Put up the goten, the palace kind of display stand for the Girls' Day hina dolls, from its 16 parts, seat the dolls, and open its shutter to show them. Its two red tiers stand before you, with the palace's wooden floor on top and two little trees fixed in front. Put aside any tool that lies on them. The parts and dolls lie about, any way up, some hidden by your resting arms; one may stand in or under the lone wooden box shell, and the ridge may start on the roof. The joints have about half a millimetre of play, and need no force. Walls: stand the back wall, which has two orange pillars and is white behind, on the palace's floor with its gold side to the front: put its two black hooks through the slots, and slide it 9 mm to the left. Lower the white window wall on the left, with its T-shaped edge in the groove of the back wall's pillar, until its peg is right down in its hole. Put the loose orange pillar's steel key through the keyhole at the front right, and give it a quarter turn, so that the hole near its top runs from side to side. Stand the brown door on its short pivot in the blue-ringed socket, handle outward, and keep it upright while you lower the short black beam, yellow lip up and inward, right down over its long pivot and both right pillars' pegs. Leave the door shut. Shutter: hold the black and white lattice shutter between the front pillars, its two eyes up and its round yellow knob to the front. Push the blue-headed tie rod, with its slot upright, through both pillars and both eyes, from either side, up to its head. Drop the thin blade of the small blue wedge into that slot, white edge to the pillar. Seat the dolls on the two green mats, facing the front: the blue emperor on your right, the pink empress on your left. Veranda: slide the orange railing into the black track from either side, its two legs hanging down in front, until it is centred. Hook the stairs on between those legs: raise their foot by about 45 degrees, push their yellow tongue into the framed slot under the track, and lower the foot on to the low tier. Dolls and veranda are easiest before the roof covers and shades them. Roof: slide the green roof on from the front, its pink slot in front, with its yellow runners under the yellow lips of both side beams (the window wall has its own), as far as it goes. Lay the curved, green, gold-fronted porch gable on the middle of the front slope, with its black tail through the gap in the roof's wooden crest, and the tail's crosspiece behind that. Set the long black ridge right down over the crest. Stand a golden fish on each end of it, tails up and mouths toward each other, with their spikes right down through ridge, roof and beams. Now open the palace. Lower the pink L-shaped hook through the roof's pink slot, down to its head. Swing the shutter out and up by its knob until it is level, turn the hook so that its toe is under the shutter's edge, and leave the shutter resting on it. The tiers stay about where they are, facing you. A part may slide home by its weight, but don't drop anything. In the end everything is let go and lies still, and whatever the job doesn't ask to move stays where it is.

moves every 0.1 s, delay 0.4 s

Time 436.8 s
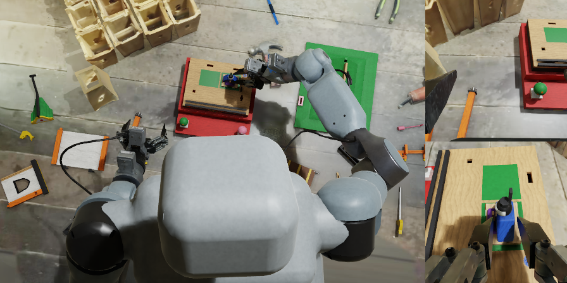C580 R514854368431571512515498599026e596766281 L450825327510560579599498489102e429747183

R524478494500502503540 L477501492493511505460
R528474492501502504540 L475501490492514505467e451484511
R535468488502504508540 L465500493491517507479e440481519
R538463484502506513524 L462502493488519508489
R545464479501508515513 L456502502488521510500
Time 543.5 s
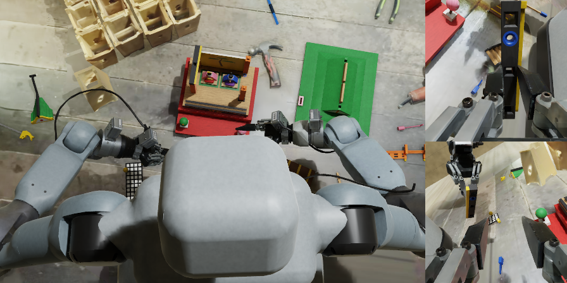C580 R514827316403525504514540590036e617755247 L479836302585550485513453413015e384751243

L521504515503508499490
L518502512502506499490e509501528
L508502505e501497517
L502502502
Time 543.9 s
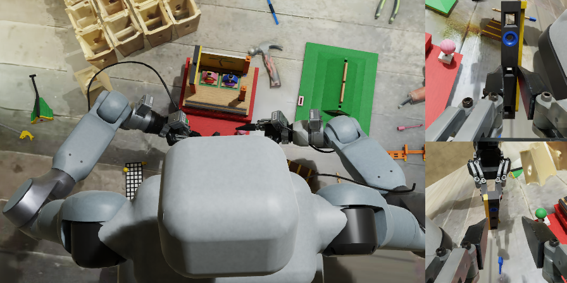C580 R514827316403525504515540590036e617755247 L496837312585545473493459409015e396763259

hold
hold
hold
hold
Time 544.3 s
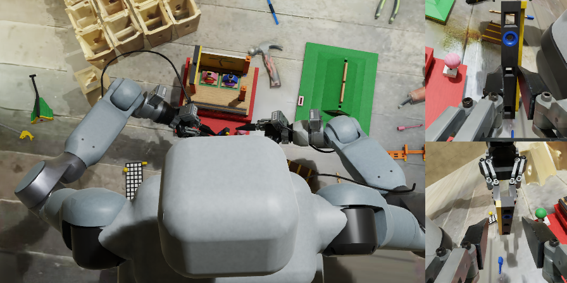C580 R514827316403525504515540590036e617755247 L500838315583545469487460409015e400765267

R497501500
R494502501
R493502500
R493502500
R493503500499500501500
R493502501
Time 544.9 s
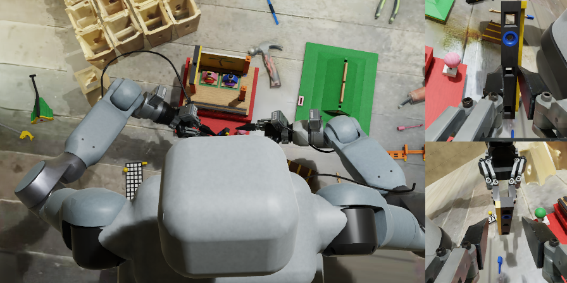C580 R513828317403525504515540590036e617756247 L500838315584545469487461409015e400765267

R493502500
R493502500
R494502499
R494502499
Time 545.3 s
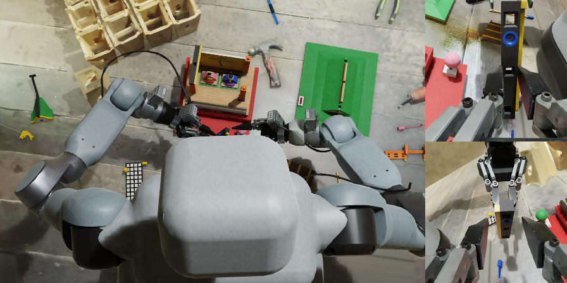C580 R511828317403525504514541590036e615757248 L500838315584545469487461409015e400765267

R493502500
R494501500
R494502500
R493502500
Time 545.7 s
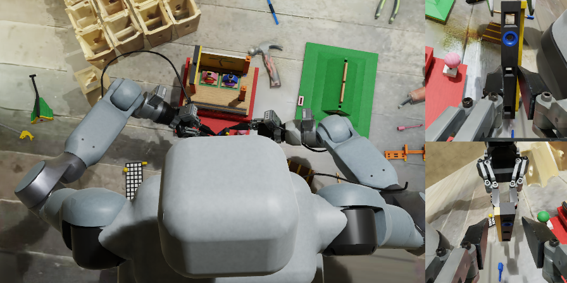C580 R509829317403525504514541590036e614759248 L500838315584545469487461409015e400765267

R494502499
R497501499500500500464
R498501500500500500464
R499500500500500501476
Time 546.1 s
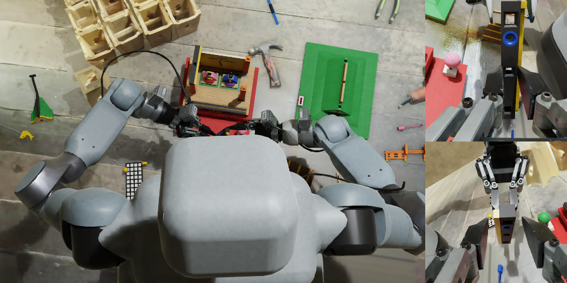C580 R506829317403525504514541590036e613759249 L500838315584545469487461409015e400765267

R499500499500500501480
R499500499500500501480
R499500499500500500480
hold
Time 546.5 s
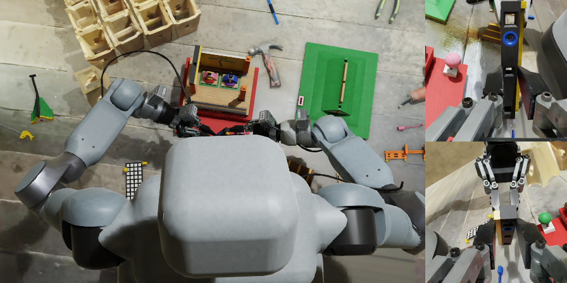C580 R506830317403525504514541590021e613760249 L500838315584545469488461409015e400765267

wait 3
L500499500500500500514
L500499500500500500511
L500499500500500500509
hold
hold
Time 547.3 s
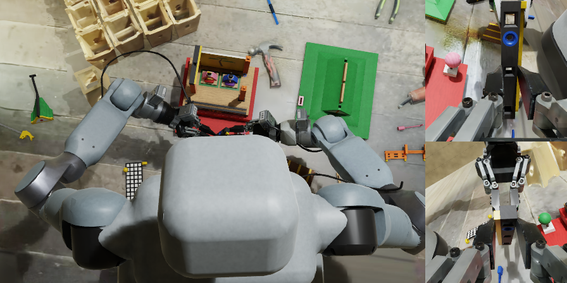C580 R506830317403525504514540590021e613760249 L500838315584545469488461409016e400765267

hold
hold
L491497504
L482492507
